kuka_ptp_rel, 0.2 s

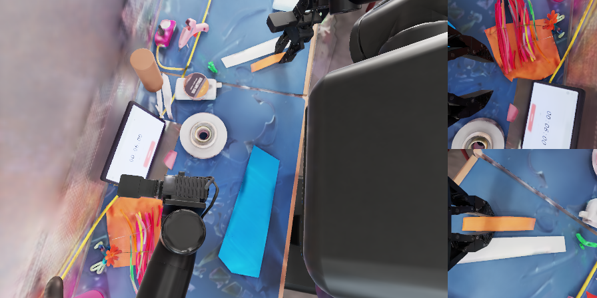R joints 55 -52 -18 -86 -16 12 35, 106 -559 18, 21 13 -97, 53 -85 0, 30. L joints -65 25 -108 -108 132 -13 75, 329 -3 115, 20 1 -98, 10 -99 1, 59. Camera 187 43 925, 5 -25 -97, -98 -20 0

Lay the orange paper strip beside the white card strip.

R: PTP_REL {A1 -0.01, A2 -0.04, A3 0.13, A4 0.00, A5 0.16, A6 -0.02, A7 -0.04}
R: GRIP(25.9)
L: PTP_REL {A1 -0.21, A2 -0.09, A3 -0.26, A4 -0.05, A5 0.06, A6 -0.23, A7 -0.05}
L: GRIP(59.7)
